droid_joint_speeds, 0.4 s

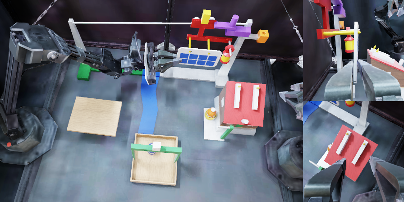R joints 21 -58 41 -46 92 70, 106 -319 291, 61 41 -68, 56 -83 0, 33. L joints 40 32 24 32 -79 -19, 255 -36 187, 9 -95 29, -100 -9 2, 3. Camera -230 25 838, 44 2 -90, 9 -100 2

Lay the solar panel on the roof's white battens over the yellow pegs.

[0.00, 0.00, 0.00, 0.00, 0.00, 0.00, 0.45, -0.06, -0.03, 0.07, -0.06, -0.02, 0.05, 1.00]
